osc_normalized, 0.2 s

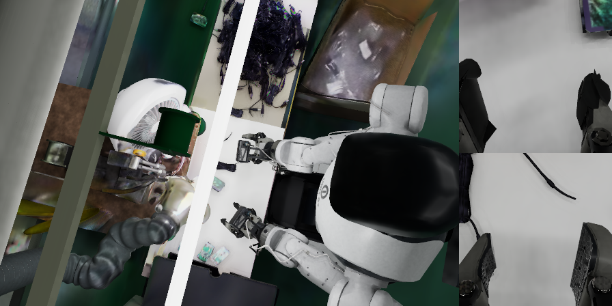R 343 -120 91, 72 -4 -69, 11 -98 17, 56. L 336 120 79, 85 -21 -48, -33 -92 -19, 61. Camera 339 82 1448, 4 -12 -99, -97 -25 -1

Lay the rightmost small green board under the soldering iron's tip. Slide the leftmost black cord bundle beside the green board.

done
